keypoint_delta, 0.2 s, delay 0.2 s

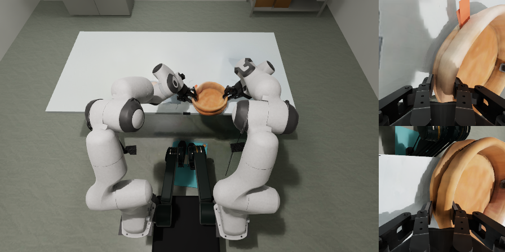R 232 1033 779, -56 83 1, -83 -56 2, 28. L 14 1031 761, 56 83 0, 82 -56 15, 26. Camera 1088, -1 87 48, 100 1 0

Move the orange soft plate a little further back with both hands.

R461441488478484529524515525 L461445489481510521524482532
